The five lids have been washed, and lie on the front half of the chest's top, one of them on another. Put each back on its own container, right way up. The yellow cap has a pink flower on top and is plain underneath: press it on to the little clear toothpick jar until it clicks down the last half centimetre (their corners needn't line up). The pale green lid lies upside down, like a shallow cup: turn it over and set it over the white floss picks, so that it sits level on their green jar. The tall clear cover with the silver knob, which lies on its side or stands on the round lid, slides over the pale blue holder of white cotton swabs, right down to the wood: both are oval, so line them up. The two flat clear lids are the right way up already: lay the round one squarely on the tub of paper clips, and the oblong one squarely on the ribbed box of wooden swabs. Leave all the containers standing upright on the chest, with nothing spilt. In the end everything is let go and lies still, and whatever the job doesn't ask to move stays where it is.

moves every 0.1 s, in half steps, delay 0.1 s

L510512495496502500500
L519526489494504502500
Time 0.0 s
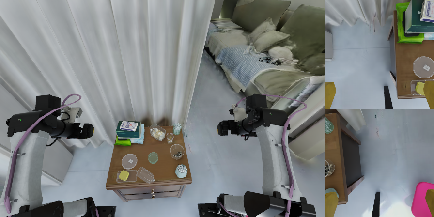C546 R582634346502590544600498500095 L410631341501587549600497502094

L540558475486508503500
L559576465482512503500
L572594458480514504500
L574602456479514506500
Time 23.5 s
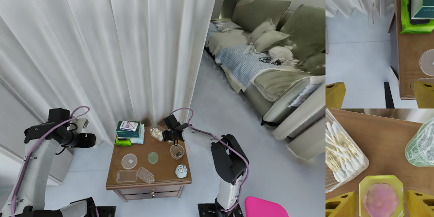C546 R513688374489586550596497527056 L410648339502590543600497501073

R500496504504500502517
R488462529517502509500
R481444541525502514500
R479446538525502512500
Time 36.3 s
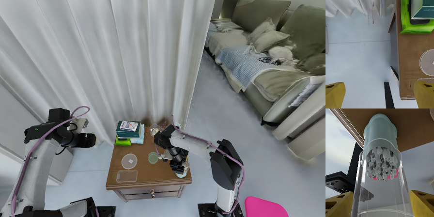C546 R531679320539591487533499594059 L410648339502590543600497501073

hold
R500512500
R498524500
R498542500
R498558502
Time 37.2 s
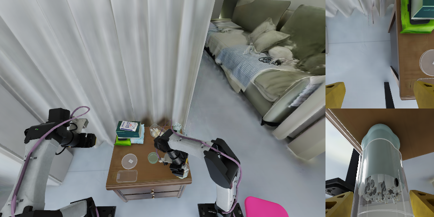C546 R532688319542590486533499594059 L410648339502590543600497501073

R494534506504500504490
R496528504
R496522504
R496518502
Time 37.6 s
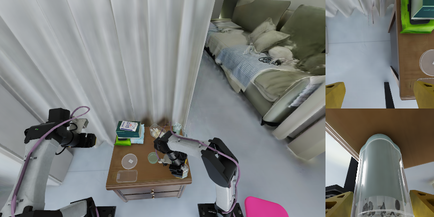C546 R531691320541590486533499594059 L410648339502590543600497501073

R498516502
R498514500
R500514500
R500514500
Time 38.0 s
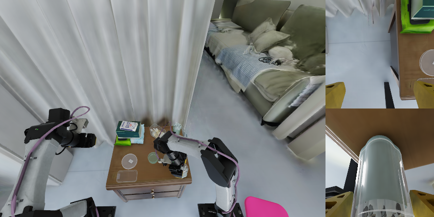C546 R531692320541590487533499594059 L410648339502590543600497501073

R500510500
R498506502
hold
hold
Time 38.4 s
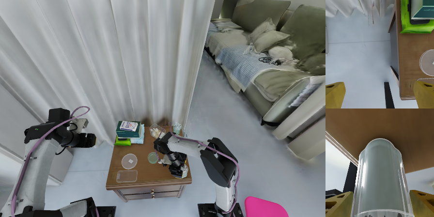C546 R531693320540591487533498594059 L410648339502590543600497501073

hold
hold
R500500500498500500524
R500500500498500500524
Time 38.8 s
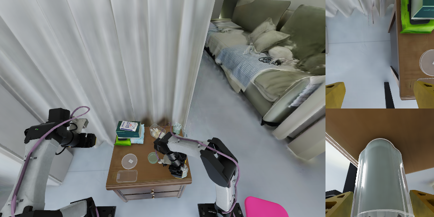C546 R531693320540591488533498594062 L410648339502590543600497501073

R500500500500500500517
hold
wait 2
R502474500502500502500 L512512501
R502450500504500504500 L526524500498504500500
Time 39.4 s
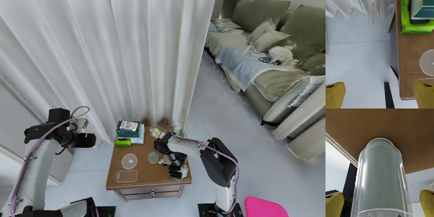C546 R531693320540591487533498594082 L410648339502590543600497501073

R504402500511500511500 L554550500498508500500
R506356502519500520500 L578566502498512500500
R515326507530510530500 L596586504500512502500
R532320507533520535500 L600594510502510502500
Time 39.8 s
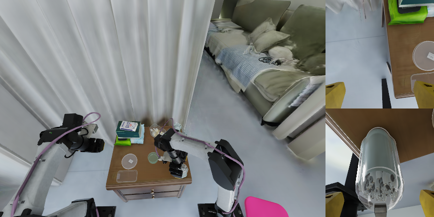C546 R530682321534594492533495594082 L421658337507592538600496493073

R552338508535536539500 L601598516504508502508
R561356513535550545500 L599598522506506500508
R569374518536562549500 L598602526506504500515
R569382521540568553500 L600608528506504500511
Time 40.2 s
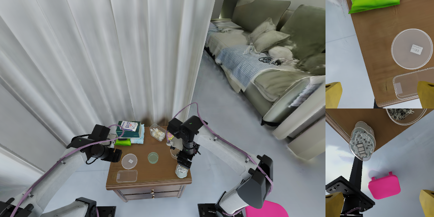C546 R537658324515599508551486585082 L439676334510594532598496480083

R572394528544572552500 L588600527506502498509
R576402534546574550500 L578590530508502499500
R583414543547574546500 L554566530510498497500
R588420555549576542500 L536550529512496497500
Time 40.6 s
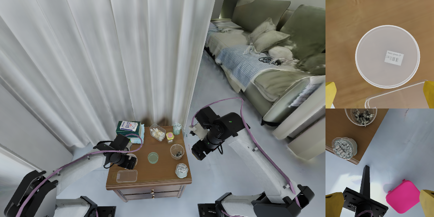C546 R551644328500597524582486555082 L453694334511595528596497473094

R597442566547574534500 L516526523510494497500
R603460572544570528500 L509512519508494499500
R591502567528552520500 L505504514506496500500
R575536562517536515500 L501504508
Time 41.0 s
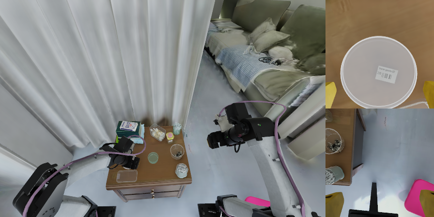C546 R569639336502592539599492514082 L456698337513594532597495475094

R540548549511516511500 L500506504
R519546542511504507500 L498508502
R503518536516496503500 L498506502
R497494532518496501500 L498504500
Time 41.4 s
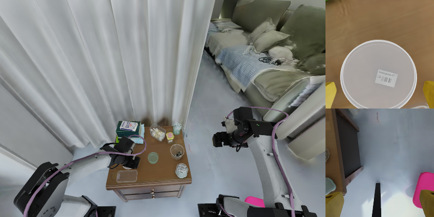C546 R577649339503594535600496501082 L456698337512593533597496475094

R500478530520498502500
R500478526518498501500
R500480524518498501500
R500480522516498501500
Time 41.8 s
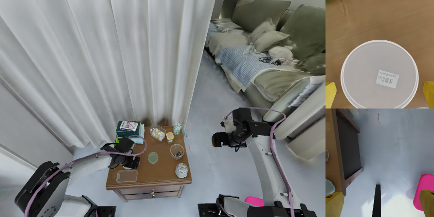C546 R577650340502593536600497502082 L456699337511594533597497476094

R501482518514498501500
R501484510512500501500
R500488506508500501500
R500490502
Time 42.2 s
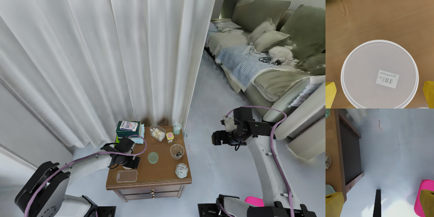C546 R577649343502591541600497502082 L456699337511594533597497476094

R500496500
hold
hold
L500510502
L500520504
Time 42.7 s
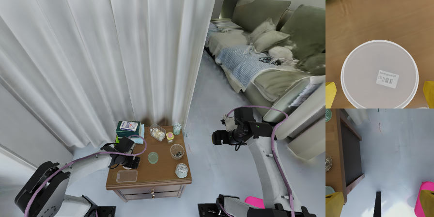C546 R577648343501590543600497502082 L456699337511594534597497476094

L502528504
L502530504
L504518506
L503506508
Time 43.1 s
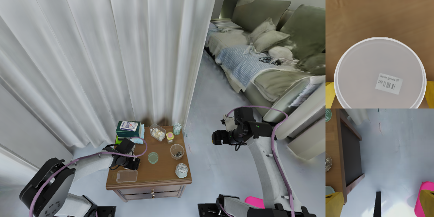C546 R577648343501590543600497502082 L455703337511594532597497476094

L503498508
L502498506
L502498504
hold
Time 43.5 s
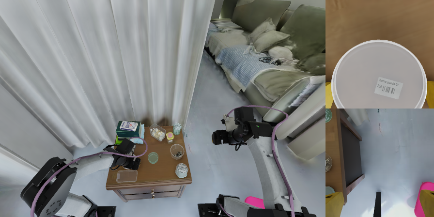C546 R577648343502590543600497502082 L456703338511594533597497476094

hold
hold
L500500502500500500481
L500500502500500500481
L500500502500500500489
